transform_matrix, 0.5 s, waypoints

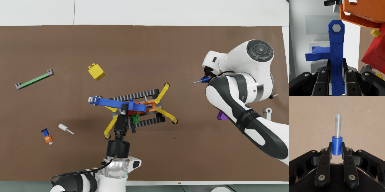R 628 -312 32, -1 0 -100, 95 31 -1, 22. L 481 66 222, 98 -14 -11, -11 1 -99, 21. Camera 462 0 748, 11 0 -99, 0 -100 0
right matrix: -0.306 0.952 -0.009 0.628 0.952 0.306 -0.002 -0.312 0.001 -0.009 -1.000 0.032; gripper: 0.022
left matrix: -0.141 -0.107 0.984 0.481 -0.990 0.005 -0.141 0.066 0.010 -0.994 -0.107 0.222; gripper: 0.021

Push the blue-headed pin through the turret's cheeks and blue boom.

right matrix: -0.304 0.953 0.003 0.624 0.953 0.304 0.002 -0.312 0.001 0.004 -1.000 0.064; gripper: 0.000
left matrix: -0.140 -0.109 0.984 0.481 -0.990 -0.002 -0.141 0.067 0.017 -0.994 -0.108 0.222; gripper: 0.000
